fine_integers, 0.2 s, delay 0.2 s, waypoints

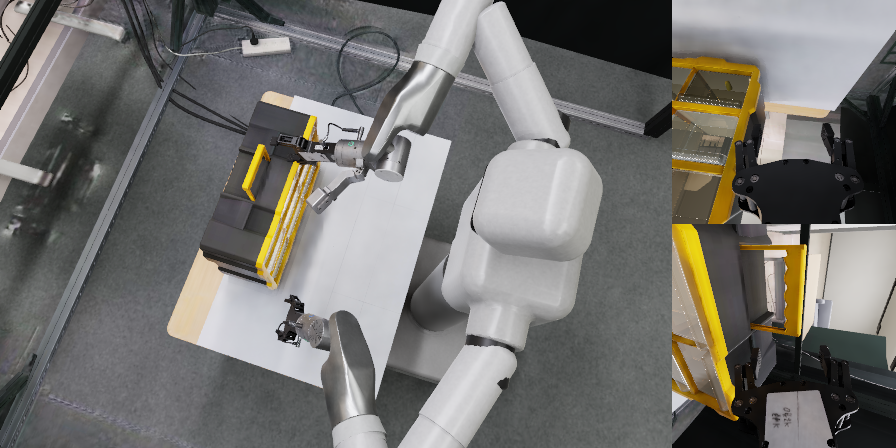R 497 -86 394, 91 6 -40, 40 4 92, 68. L 398 238 172, 50 -9 -86, -6 99 -14, 69. Camera 234 328 1438, 9 -27 -96, -95 -33 0
49687,-8554,39429,14539,15742,10194,6829,39821,23767,17216,-1307,26163,-1592,6864

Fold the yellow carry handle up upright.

49237,-14226,42127,15173,16809,9538,6979,39781,23746,17246,-1287,26189,-1586,6882
